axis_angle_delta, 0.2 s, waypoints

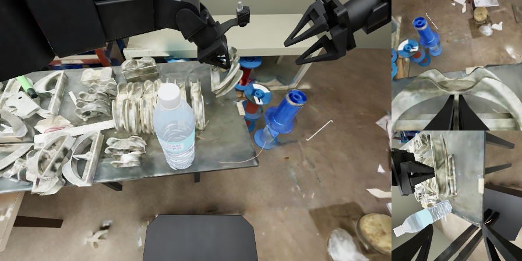R 572 -199 206, -2 69 -72, 1 -72 -69, 65. L 617 -57 132, 0 -61 -79, -100 0 1, 5. Base. Camera 219 25 456, 50 0 -87, 1 -100 0

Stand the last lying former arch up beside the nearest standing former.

right position: 0.3 2.0 -0.3; rotation: 0.00 0.35 -0.94 1.2; gripper: 6.6
left position: -0.6 0.2 1.2; rotation: -1.00 -0.03 0.07 6.8; gripper: 0.0
base: 0.0 0.0 0.0
